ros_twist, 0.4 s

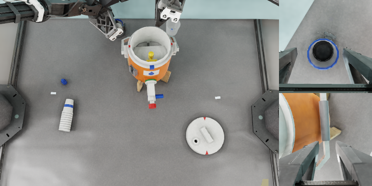R 259 -54 179, -33 35 -88, 94 4 -34, 20. L 324 80 56, 28 -43 -86, -85 -52 -2, 60. Camera -145 -12 810, 28 1 -96, 2 -100 0

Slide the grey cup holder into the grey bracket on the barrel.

right_twist: {linear: {x: 0.000, y: 0.000, z: 0.000}, angular: {x: 0.00, y: 0.00, z: 0.00}}
right_gripper: {position: 0.019}
left_twist: {linear: {x: -0.001, y: 0.001, z: 0.000}, angular: {x: 0.00, y: 0.00, z: 0.00}}
left_gripper: {position: 0.059}
